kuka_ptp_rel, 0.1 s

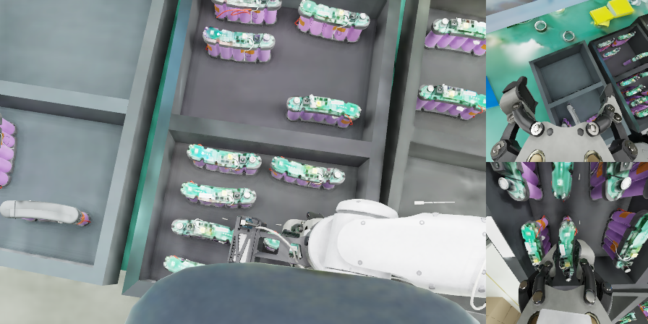R joints -3 -54 -27 -121 -26 5 55, 236 -52 104, 1 24 -97, 100 -3 0, 29. L joints 83 -44 -122 -105 21 -28 -74, 453 442 367, 73 -33 -60, -39 -92 3, 121. Camera 190 24 1049, 17 3 -98, 15 -99 0

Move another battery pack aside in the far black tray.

R: PTP_REL {A1 0.03, A2 -0.02, A3 0.04, A4 0.07, A5 0.05, A6 -0.09, A7 -0.01}
R: GRIP(0.0)
